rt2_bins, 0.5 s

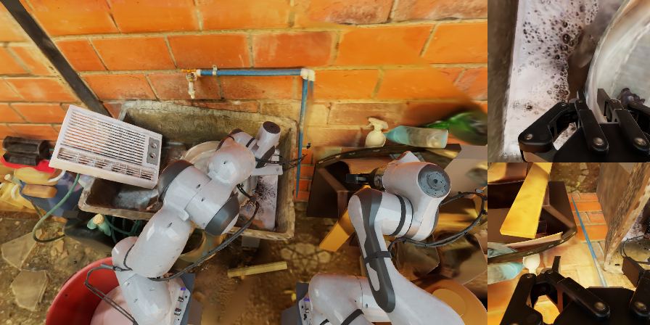R 349 -363 406, 48 0 -87, 1 100 1, 89. L 532 -6 79, -1 14 -99, -21 97 14, 26. Camera -109 21 1187, 53 2 -85, 7 -100 2

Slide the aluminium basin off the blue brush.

0 128 128 128 128 128 128 0 128 128 130 128 129 128 255
